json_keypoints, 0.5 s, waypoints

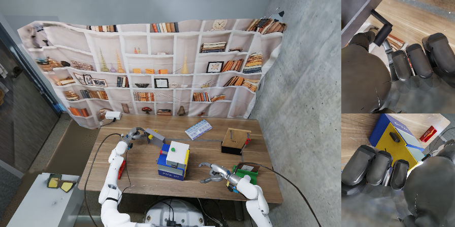R 343 -152 292, -14 75 -65, -97 3 25, 93, tips -71 -102 236, -71 -214 237, -21 -135 138, -1 -137 134, 13 -143 127. L 731 259 136, 20 -82 -54, 85 41 -32, 15, tips -60 154 215, -61 179 216, -33 154 123, -15 157 118, 1 164 112. Camera -62 9 1343, 64 3 -77, 4 -100 -1
{"right": {"points": [360.4, -241.5, 370.1, 397.9, -153.9, 278.0, 288.9, -150.0, 306.1], "thumb": [-71.4, -102.3, 235.9], "index": [-70.6, -214.5, 236.6], "middle": [-20.7, -135.0, 138.2], "ring": [-0.7, -136.7, 133.8], "little": [13.4, -142.8, 127.1]}, "left": {"points": [707.8, 357.5, 200.2, 746.0, 266.1, 130.3, 716.4, 251.8, 141.4], "thumb": [-59.8, 153.6, 214.6], "index": [-61.0, 179.4, 215.9], "middle": [-32.7, 154.0, 123.4], "ring": [-14.6, 157.3, 117.7], "little": [1.1, 163.8, 112.4]}}

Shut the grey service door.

{"right": {"points": [354.7, -250.9, 376.7, 395.5, -165.4, 283.4, 284.5, -159.3, 310.7], "thumb": [-71.3, -103.0, 236.1], "index": [-70.4, -214.1, 236.7]}, "left": {"points": [708.0, 358.1, 200.1, 739.5, 264.3, 131.5, 722.5, 256.0, 137.9], "thumb": [-60.1, 153.1, 214.8], "index": [-60.9, 179.2, 215.9]}}
